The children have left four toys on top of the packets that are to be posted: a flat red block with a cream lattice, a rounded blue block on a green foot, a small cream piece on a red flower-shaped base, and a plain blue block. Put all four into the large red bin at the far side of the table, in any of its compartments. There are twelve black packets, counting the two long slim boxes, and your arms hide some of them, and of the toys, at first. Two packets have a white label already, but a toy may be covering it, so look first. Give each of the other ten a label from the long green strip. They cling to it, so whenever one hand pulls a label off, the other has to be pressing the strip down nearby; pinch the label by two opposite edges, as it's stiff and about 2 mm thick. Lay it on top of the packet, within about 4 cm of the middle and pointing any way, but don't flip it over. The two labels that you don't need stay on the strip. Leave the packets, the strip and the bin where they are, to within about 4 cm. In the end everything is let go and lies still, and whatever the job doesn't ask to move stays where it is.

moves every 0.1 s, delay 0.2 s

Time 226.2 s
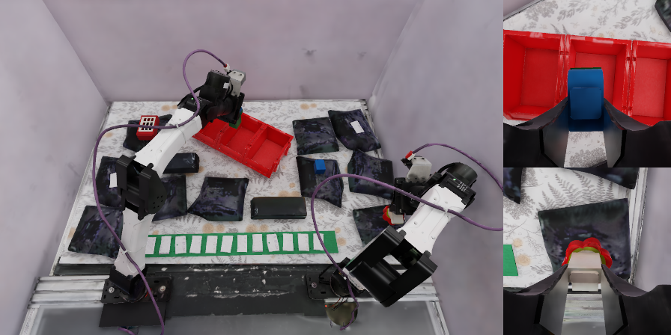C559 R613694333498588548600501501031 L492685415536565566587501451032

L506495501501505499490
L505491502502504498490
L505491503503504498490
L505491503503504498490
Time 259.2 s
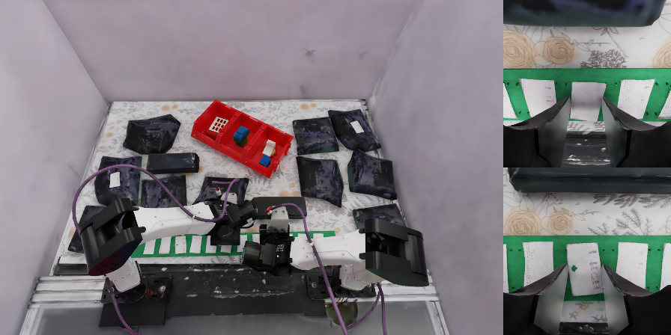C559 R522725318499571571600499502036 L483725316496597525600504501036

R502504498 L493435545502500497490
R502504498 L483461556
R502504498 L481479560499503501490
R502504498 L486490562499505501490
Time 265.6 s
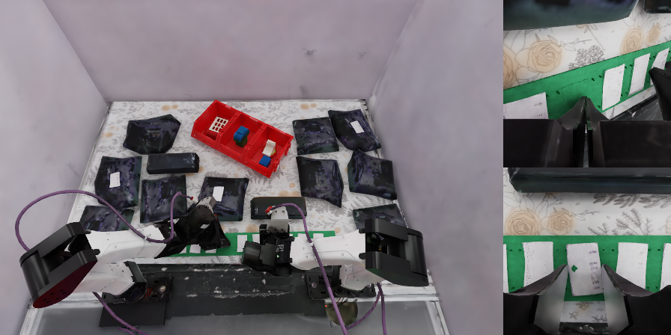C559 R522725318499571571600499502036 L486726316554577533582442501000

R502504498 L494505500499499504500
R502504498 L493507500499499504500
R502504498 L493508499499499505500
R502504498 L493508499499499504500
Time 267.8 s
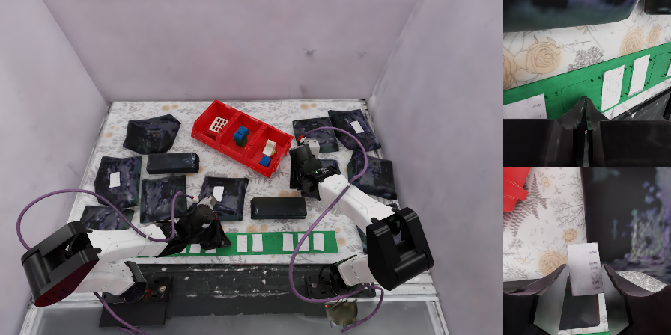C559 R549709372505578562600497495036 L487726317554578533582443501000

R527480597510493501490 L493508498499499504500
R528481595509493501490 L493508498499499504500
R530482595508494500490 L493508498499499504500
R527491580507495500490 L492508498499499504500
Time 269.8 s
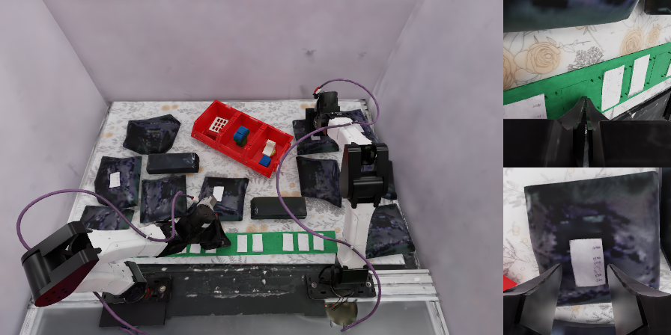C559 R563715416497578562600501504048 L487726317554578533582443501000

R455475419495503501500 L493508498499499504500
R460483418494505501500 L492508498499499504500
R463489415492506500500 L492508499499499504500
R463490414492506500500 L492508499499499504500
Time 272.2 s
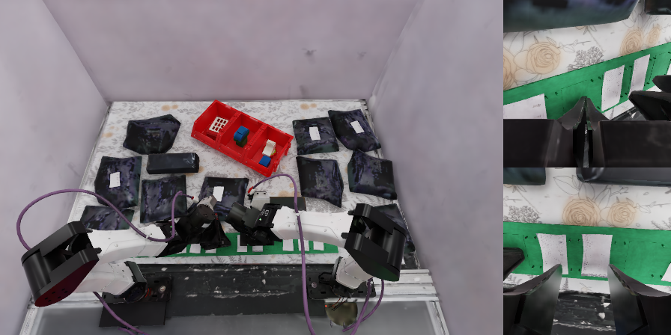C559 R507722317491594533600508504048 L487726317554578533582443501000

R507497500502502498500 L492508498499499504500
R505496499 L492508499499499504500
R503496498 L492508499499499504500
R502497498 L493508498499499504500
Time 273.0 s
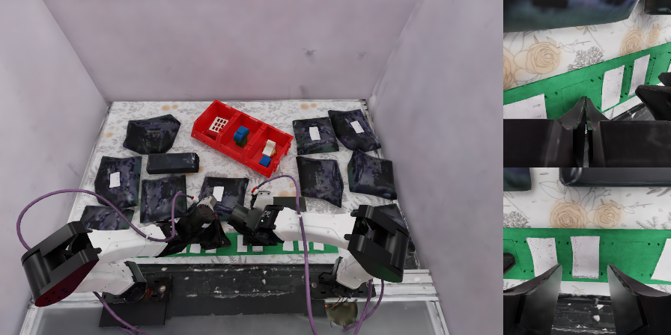C559 R510722318494593536600505502048 L487726317554578533582443501000

L492508499499499504500
L493508498499499504500
R497502501 L493508498499499504500
R495504503499499499500 L493508498499499504500
R496506503499499498500 L492508499499499504500
R496508502498499497500 L492508499499499504500
R496507502 L492508498499499504500
R495505502 L493508498499499504500
R495502503 L493508498499499504500
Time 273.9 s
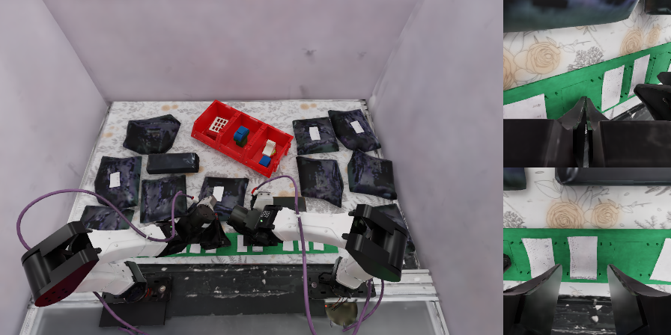C559 R510724318497593535600503502048 L487726317554578533582443501000

R494501503 L492508498499499504500
R495504503499500499500 L492508499499499504500
R496506502499500498500 L492508499499499504500
R497508502498500497500 L492508498499499504500
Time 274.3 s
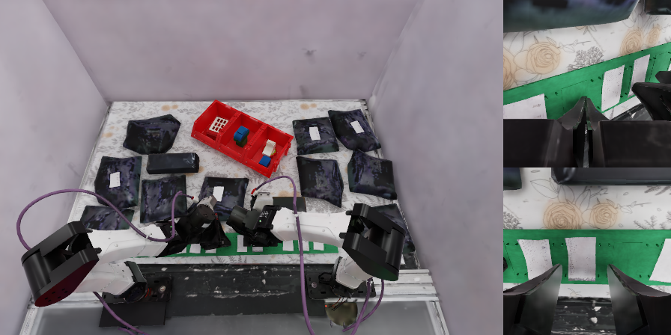C559 R510724318497594535600503501048 L487726317554578533582443501000

R498507501 L493508498499499504500
R497506502499500498500 L493508498499499504500
R497505501 L493508498499499504500
R498505502 L492508498499499504500
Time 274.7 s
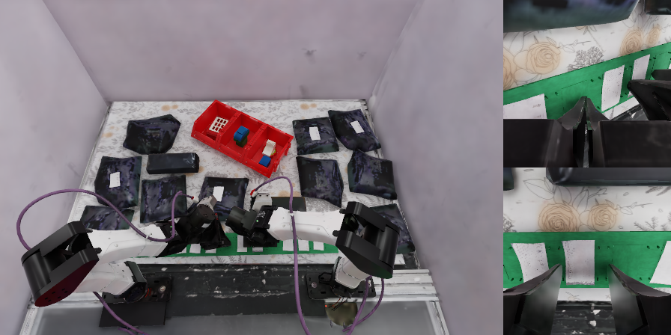C559 R511726317500594534600500501048 L487726317554578533582443501000

R498505501 L492508499499499504500
R498504501 L492508499499499504500
R498504501 L492508498499499504500
R498504501 L493508498499499504500
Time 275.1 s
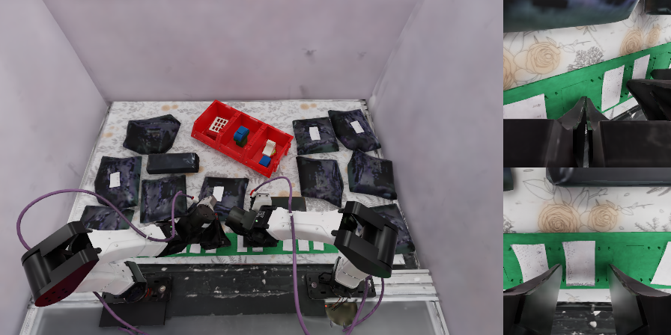C559 R511726317500594534600500501048 L487726317554578533582443501000

R498504501 L493508498499499504500
R498503501 L492508498499499504500
R498503501 L492508499499499504500
R498503501 L492508499499499504500
R498503501 L492508498499499504500
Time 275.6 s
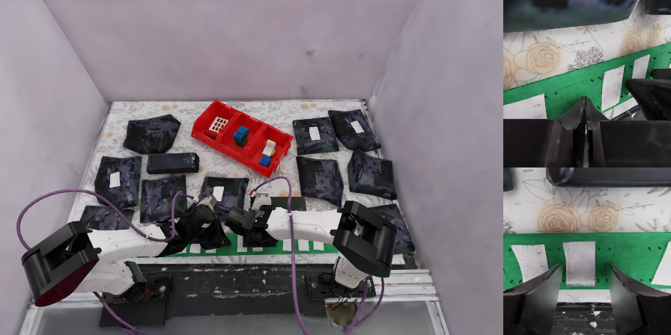C559 R511726318501594534600499501048 L487726317554578533582443501000

R498503501 L493508498499499504500
R497502501499500500479 L493508498499499504500
R496501501499500501479 L492508498499499504500
R497501501499500500484 L492508498499499504500
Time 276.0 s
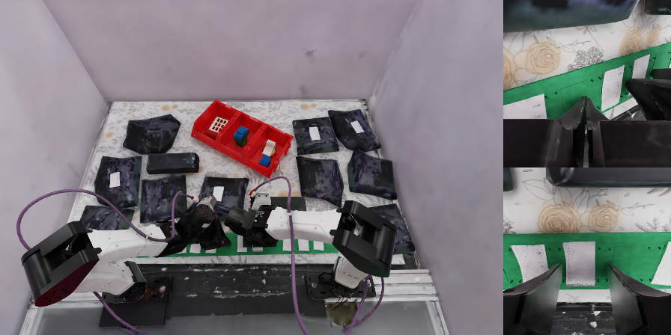C559 R510726318500594534600499501043 L487726317554578533582443501000

R498501500500500500491 L492508499499499504500
R498497499500500500491 L492508498499499504500
R498492500500500501491 L492508498499499504500
R498480500 L493508498499499504500
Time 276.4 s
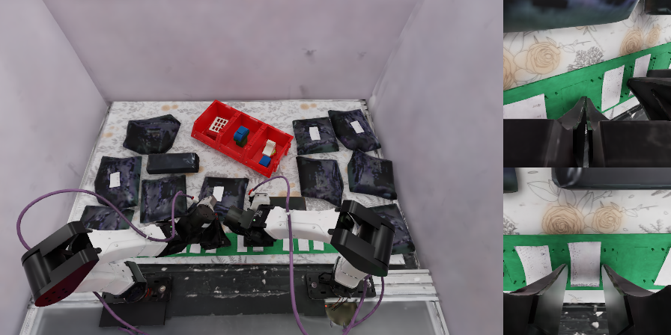C559 R510726318500594533600499502036 L487726317554578533582443501000

R499468500 L492508498499499504500
R502447504 L492508498499499504500
R506431508 L492508499499499504500
R518437522 L492508498499499504500
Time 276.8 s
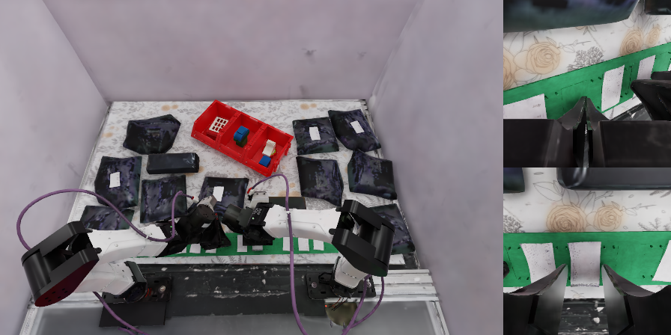C559 R508722318501594533600498502036 L487726317554578533582443501000

R531451534 L492508498499499504500
R543476541498499497490 L494503499500499502500
R543488542497497496490 L495498500502499501500
R535493543498494499490 L497492501503499499500
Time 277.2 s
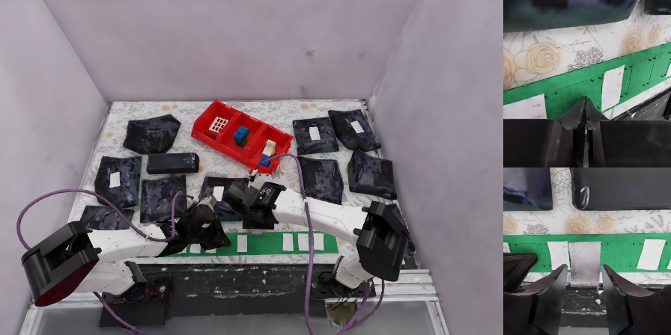C559 R513707329501594535600500497036 L487726317554578533582443501000

R530495546499493501490 L498487502504499497500
R521505539500493502490 L500482503505499495500
R513514533500493503490 L505477504506500492500
R503519522501493503490 L508473504506501491500
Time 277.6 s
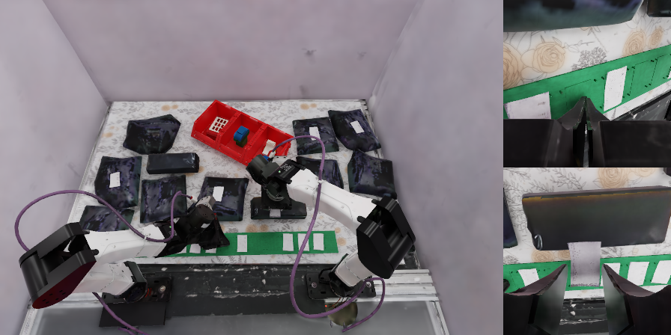C559 R526707342505595532600496497036 L485726317552578535583444502000

R499524514502494504490 L508471503505501491500
R498519507501496503490 L510460502504501493500
R498511504501497503490 L513448502502501494500
R497502505502499504514 L532450504502501495500
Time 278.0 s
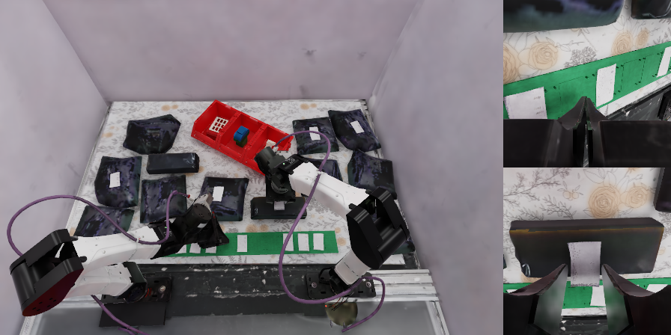C559 R528714347503595531600496501036 L485721317554576537581442500000

R497500504502499504512 L547461502501501495500
R499500502501499503511 L556485498499501498500
L557501498497500499500
R501487495501500503500 L547505502498498497500
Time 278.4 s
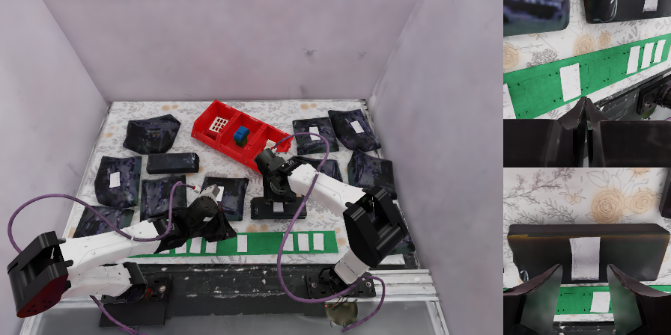C559 R527714348502594533600497502048 L496711318555575537581442497000

R501474491502500504500 L540501505500498494500
R503470475504500505500 L530499507502498491500
R506471460504500506500 L527499507503498490500
R509481446503500505500 L524499506504499489500
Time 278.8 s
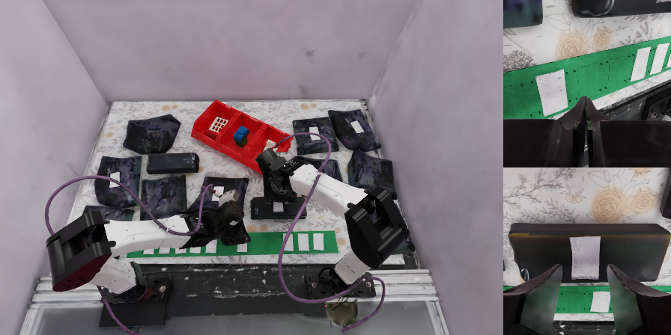C559 R527711347499594534600500503048 L503720317549581533586448501000

R509491438501501504500 L521501504503500489500
R509501439500502503500 L516497503503500490500
R510507442501503503500 L512495501502500491500
R510524458501504502500 L511491500502500492500
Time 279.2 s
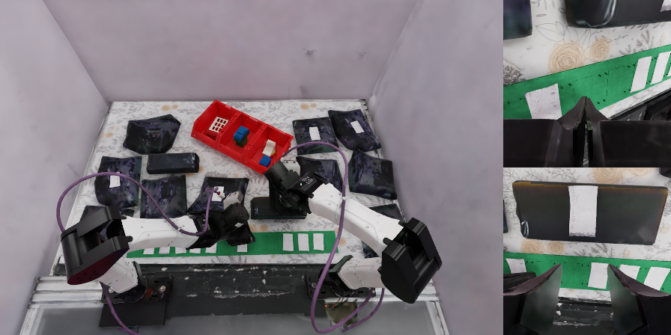C559 R529707331491592538600507506048 L507723319550579535584446501000

R509540473501505500500 L511489500502500492500
R506543490501506499500 L509490500501500493500
R499537501503505500500 L509491499501501493500
R492518508505504503500 L508491499501501494500
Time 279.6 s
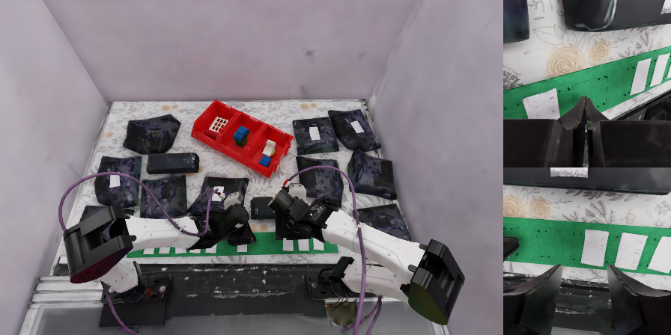C559 R534717318492593535600506506048 L507723319552578536583445501000

R491506509506503503500 L507492499501501495500
R493499508505503503500 L505493499500501496500
R496499506504502501500 L503494499
R498499503503502500500 L501496499
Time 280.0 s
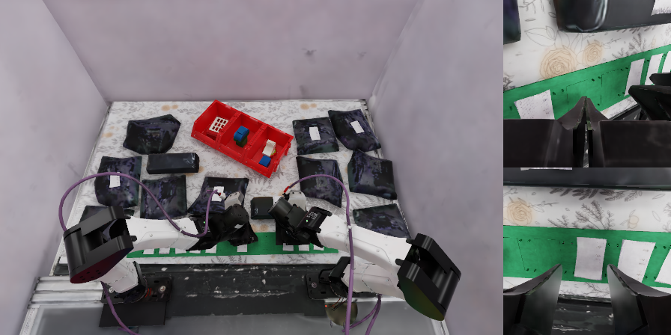C559 R533722319491593537600508504048 L509722319555575537581441500000

R499500502 L500496499
L500497500
L499498500
hold
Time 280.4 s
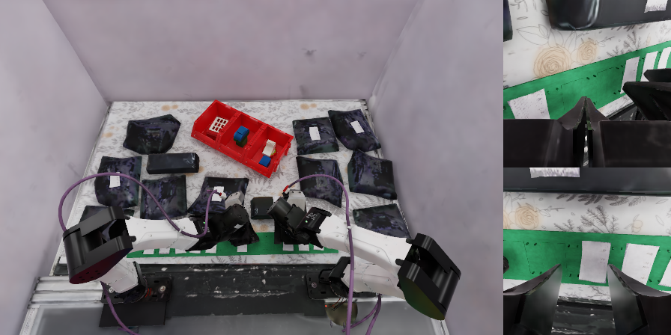C559 R532722320490592539600509503048 L510721319556574536580440500000

L498501501
L499501501
hold
hold
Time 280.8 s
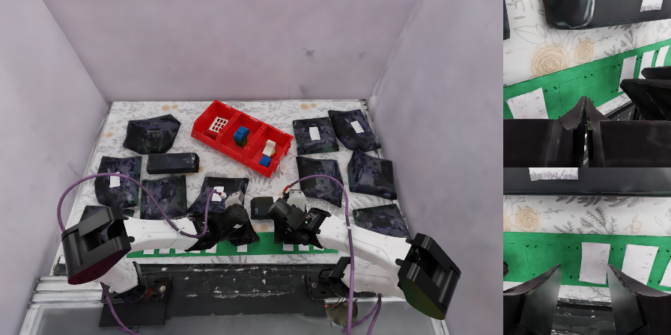C559 R532722320491591540600509502048 L510721319557574536580440499000

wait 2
R501503499498500499500 L499504500
R502505498497500498500 L498506499500500502500
R503507497497500497500 L497509499499500503500
R503507497497500497500 L496513499499500504500
R503507497497500497500 L495516499498499505500
R503507497497500497500 L495519498498500506500
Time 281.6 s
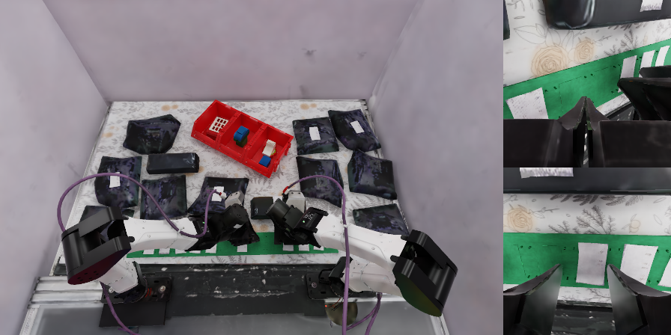C559 R533724319494593537600505502048 L510721319557574536580440499000

R503507497497500497500 L494521498497499506500
R503506498497500497500 L494521498498499506500
R502505498497500498500 L495518499498499505500
R502504498 L495517499498500505500
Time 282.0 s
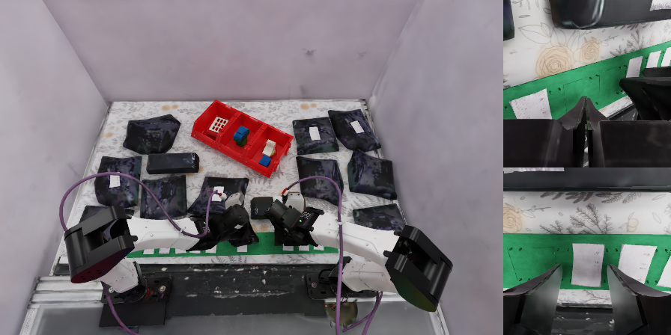C559 R534726318498594535600502502048 L509723318555576535581442500000

R502503499 L495515499498500505500
R502503499 L496514499499500504500
R501503499 L496512499499500504500
R501503498 L497511499499500503500
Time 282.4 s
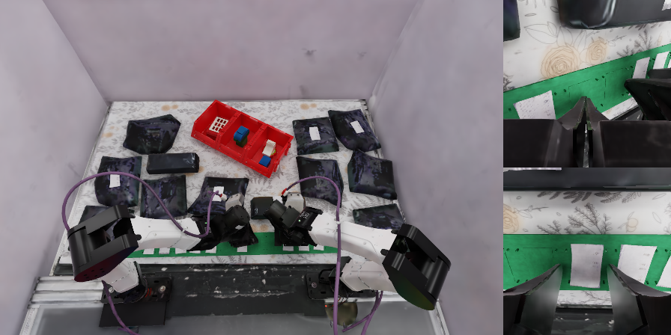C559 R534726318498594535600501502048 L509725318554577535582443501000

R501503498 L497511500499499503500
R502503499 L497511499499500503500
R502503499 L497510499499500503500
R502503498 L498506500
R501503498 L498505500
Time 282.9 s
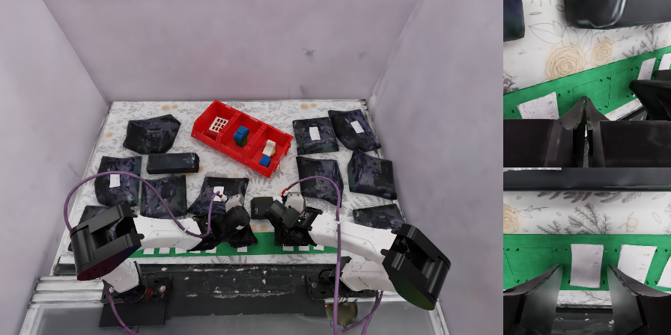C559 R534726318498594535600501502048 L509726318553578534583444501000

R501503498 L497505500
R502503499 L497505499
R502503499 L497505499
R502503499 L497505499
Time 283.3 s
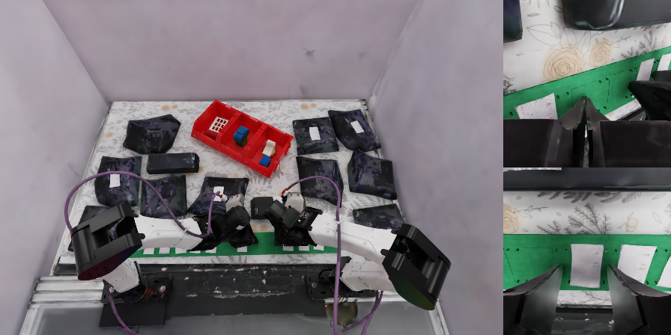C559 R534726318498594535600501502048 L509726318553578534582443501000

R502502498498499498479 L496506499
R502502498498499497479 L495508499499500503500
R500501498498499498484 L495508498499500504500
R499501498498500499491 L495508498499500504500
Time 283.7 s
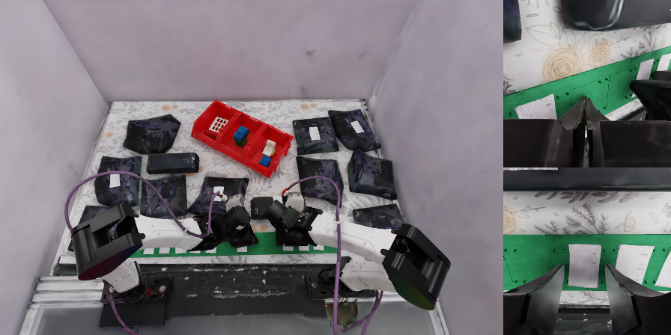C559 R535726319500594535600499502036 L509726318553577534582443501000

R499496498498500500491 L494508498499500504500
R499492498498500500491 L494508499499500504500
R499479498 L494508499499500504500
R499466498 L494508498499500504500
R501444504 L494508498499500504500
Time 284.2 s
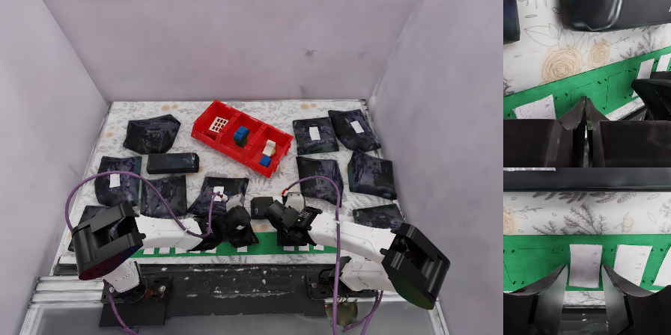C559 R535726318500594534600499502036 L509726318554577534582443501000

R505428509 L494508498499500504500
R521437528 L493508498499500504500
R538455543496499498490 L493508498499500504500
R551479555495497496490 L493508498499500504500
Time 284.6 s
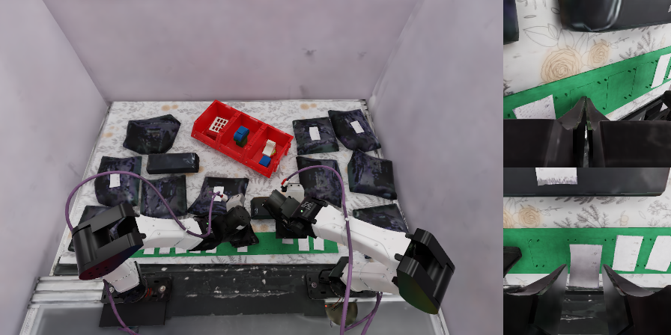C559 R533709324498593537600502500036 L509726318554577534582443501000

R549491560494493497490 L493508498499500504500
R542494566496489499490 L493508498499500504500
R537492574500488502490 L493508498499500504500
R535491581503488504490 L493508498499500504500
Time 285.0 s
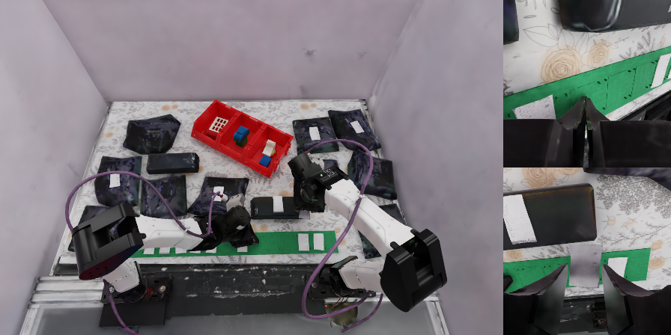C559 R551706342506595530600496492036 L509726318554577534582443501000

R535491584504489504490 L493508498499500504500
R529499573505490504490 L494508498499500504500
R523507560505490504490 L493508498499500504500
R513513538505491504490 L494508498499500504500
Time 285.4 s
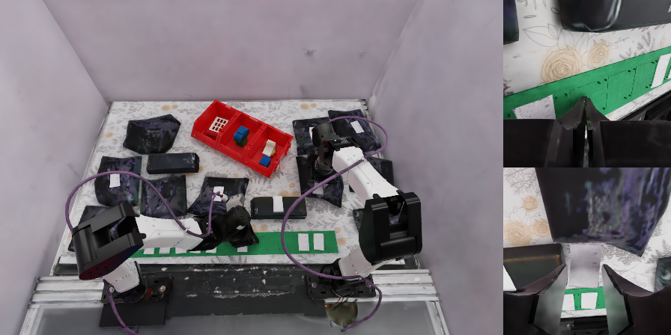C559 R563707365505596529600496495036 L509726318554577534582443501000

R506514527505493503490 L493508498499500504500
R502505520506495503490 L494508498499500504500
R500499515505496503490 L494508498499500504500
R500497509503497503514 L493508498499500504500
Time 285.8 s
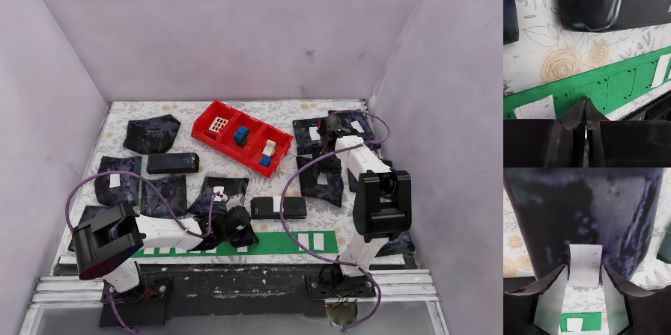C559 R566714373503595530600497500036 L509726318554577534582443501000

R500497506502497503512 L493508498499500504500
R500497506502498503510 L493508498499500504500
R500497506502498503500 L493508498499500504500
R498485500502498503500 L493508498499500504500
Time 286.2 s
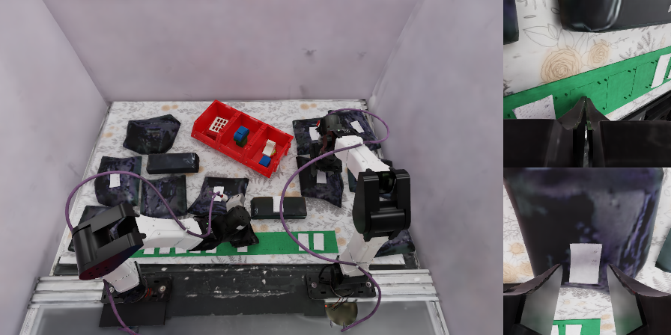C559 R566714374502595531600497501048 L509726318554577534582443501000

R496474495503499503500 L493508498499500504500
R485472470504499504500 L494508498499500504500
R476470446506500504500 L493508498499500504500
R466474423507500505500 L493508498499500504500
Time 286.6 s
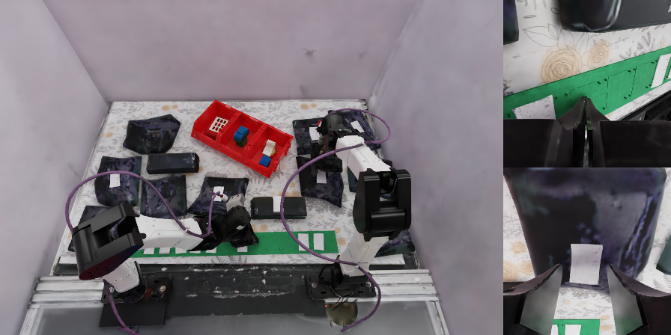C559 R566713373500595531600500502048 L509726318554577534582443501000

R459482414506500505500 L493508498499500504500
R459491413504502505500 L493508498499500504500
R462498412502504505500 L493508498499500504500
R468507414501506504500 L493508498499500504500
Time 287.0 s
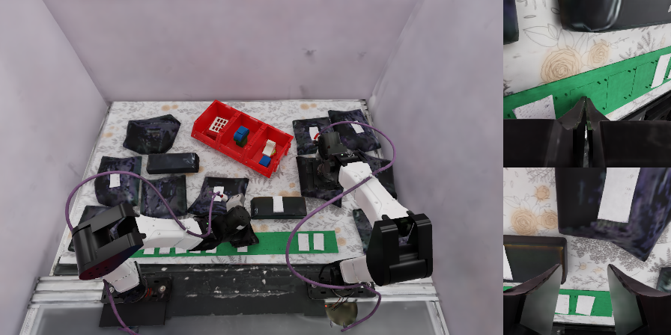C559 R555705350493591540600505508048 L509726318554577534582443501000

R473513418501508503500 L493508498499500504500
R486531442499509501500 L493508498499500504500
R498545465498511499500 L493508498499500504500
R508548487498513498500 L494508498499500504500
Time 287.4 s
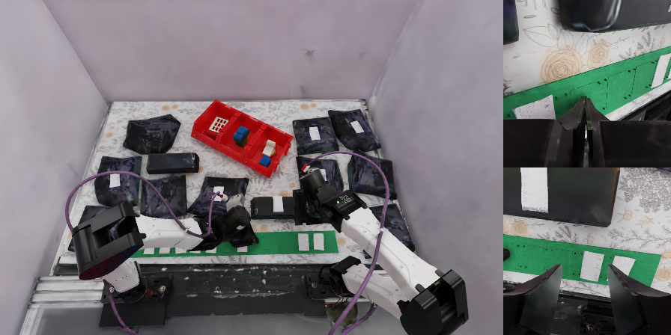C559 R542707324484589542598511515048 L509726318554577534582443501000

R505539500502510499500 L493508498499500504500
R499519507505506501500 L493508498499500504500
R496506510506504502500 L493508498499500504500
R496500508505503501500 L494508498499500504500
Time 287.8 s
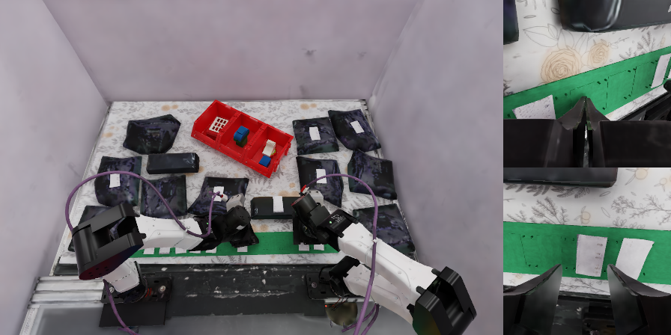C559 R545722319491592538600508505048 L509726318554577534582443501000

R499500505503503500500 L493508498499500504500
R501501502502503499500 L493508498499500504500
R502501501502503499500 L493508498499500504500
R502501501502502499500 L493508498499500504500
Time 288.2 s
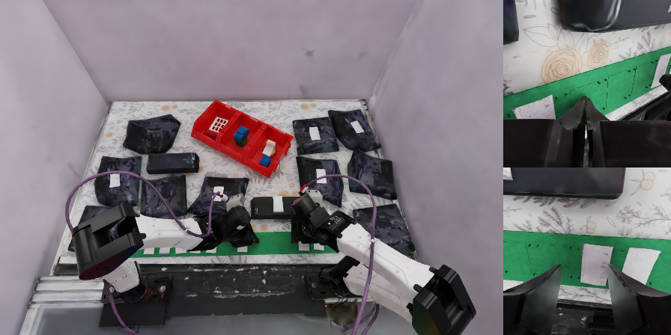C559 R544722321490591540599509504048 L509726318554577534582443501000

R502501500 L493508498499500504500
L494508498499500504500
L494508498499500504500
L493508498499500504500
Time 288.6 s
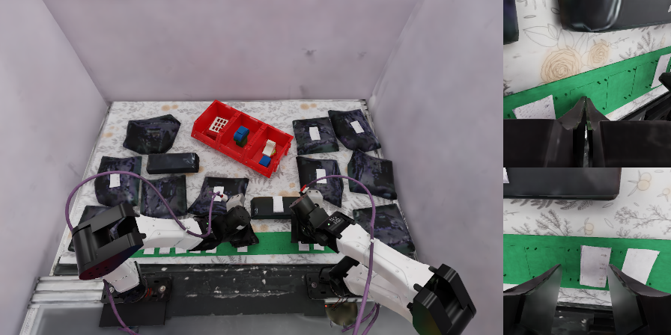C559 R545722321491590542600508503048 L509726318554577534582443501000

L493508498499500504500
L493508498499500504500
L493508498499500504500
L493508498499500504500
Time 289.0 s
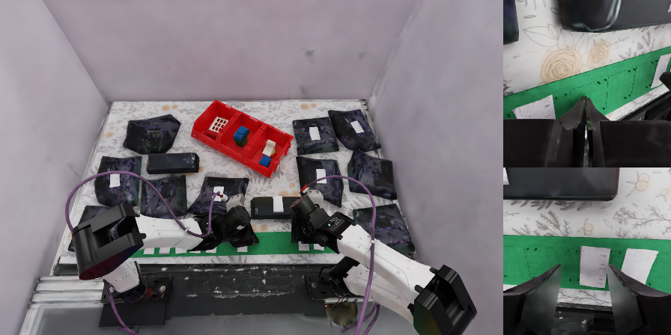C559 R545722321491590543600509503048 L509726318554577534582443501000

R501503498498500498500 L493508498499500504500
R502506497496500497500 L494508498499500504500
R503508496495500496500 L493508498499500504500
R504509496494500496500 L493508498499500504500
R504508496495500496500 L493508498499500504500
R503508496495500496500 L493508498499500504500
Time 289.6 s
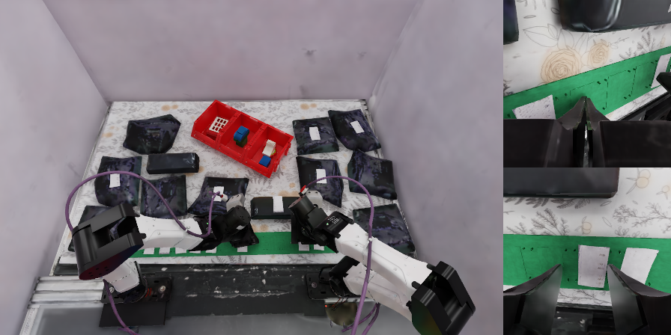C559 R545724320494592540600506503048 L509726318554577534582443501000

R503507496495500496500 L493508498499500504500
R503507496495500496500 L494508498499500504500
R503506497496500497500 L493508498499500504500
R503505497497500498500 L493508498499500504500
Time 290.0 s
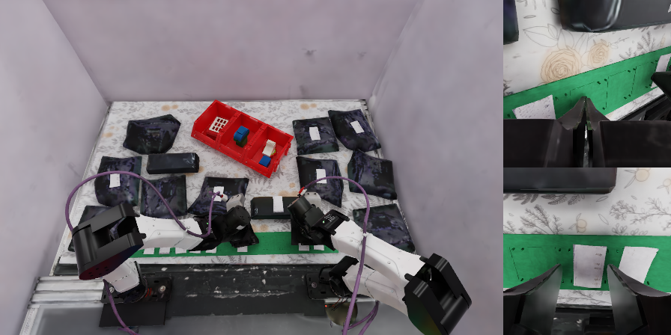C559 R546726319497593536600502502048 L509726318554577534582443501000

R502503498498500498500 L493508498499500504500
R502503498 L493508498499500504500
R502503499 L493508498499500504500
R502503498 L493508498499500504500
R502503498 L493508498499500504500
R502503498 L493508498499500504500
R502503498 L493508498499500504500
R502503498 L493508498499500504500
R502502498498500498479 L494508498499500504500
R503501498498500498479 L494508497499500504500
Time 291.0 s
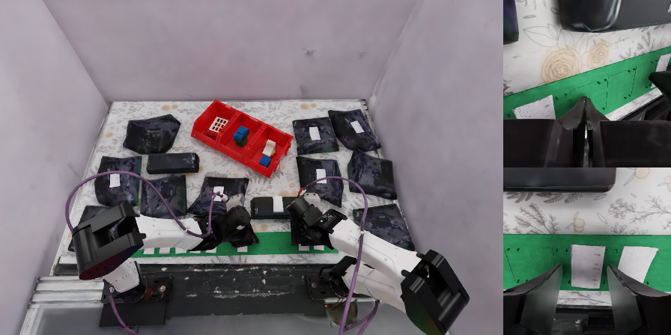C559 R546726319498594535600501503048 L509726318554577534582443501000

R502501498498500499485 L493508498499500504500
R501501498497500499491 L493508498499500504500
R501496498497500499491 L493508498499500504500
R501492498497500499491 L493508498499500504500
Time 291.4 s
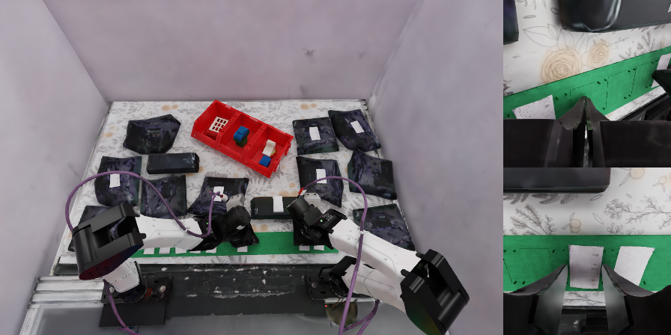C559 R547726319500594535600500502036 L509726318554577534582443501000

R501479498 L493508498499500504500
R500466498 L493508498499500504500
R504445502 L493508498499500504500
R509431505 L493508498499500504500
R530441519 L493508498499500504500
R550458529496498499490 L493508498499500504500
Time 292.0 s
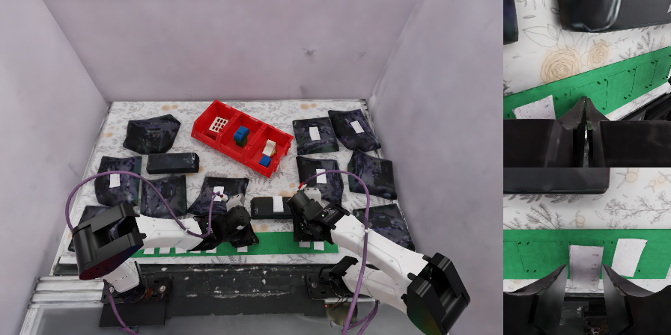C559 R546714322499593536600501501036 L509726318554577534582442501000

R564482537494496498490 L495503498499500503500
R564493542493491498490 L496497499500500501500
R557495551496486500490 L497492499501500500500
R554493562500485502490 L498486500502500498500
